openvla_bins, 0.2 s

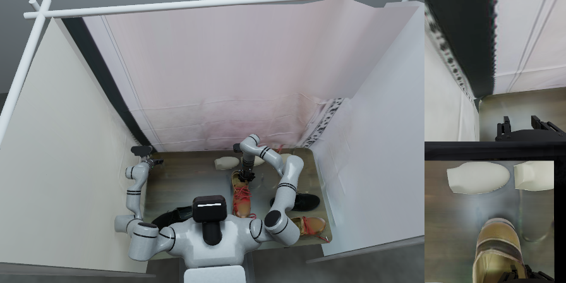R 181 218 1387, 3 65 76, 100 -7 2, 16. L -310 103 1435, 6 -9 99, 100 4 -5, 42. Camera 1459, -2 -47 -88

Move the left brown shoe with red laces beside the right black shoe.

137 118 115 128 115 104 0 128 128 128 128 128 128 159
